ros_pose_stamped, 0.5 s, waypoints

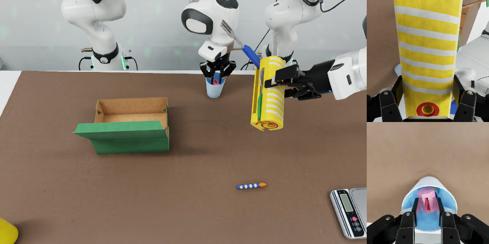R 256 88 81, -2 0 -100, 8 -100 -1, 29. L 530 207 324, -32 -68 -66, 9 -71 69, 69. Camera 1064 -33 896, -59 -1 -81, -1 100 0
right_pose: {position: {x: 0.2560, y: 0.0879, z: 0.0809}, orientation: {x: -0.999, y: -0.040, z: 0.009, w: 0.003}}
right_gripper: {position: 0.0289}
left_pose: {position: {x: 0.5299, y: 0.2073, z: 0.3239}, orientation: {x: 0.910, y: -0.022, z: -0.169, w: 0.377}}
left_gripper: {position: 0.0688}

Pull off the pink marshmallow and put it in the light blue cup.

right_pose: {position: {x: 0.2564, y: 0.0844, z: 0.0850}, orientation: {x: -0.999, y: -0.040, z: 0.004, w: 0.001}}
right_gripper: {position: 0.0287}
left_pose: {position: {x: 0.5275, y: 0.2076, z: 0.3254}, orientation: {x: 0.910, y: -0.021, z: -0.167, w: 0.378}}
left_gripper: {position: 0.0287}
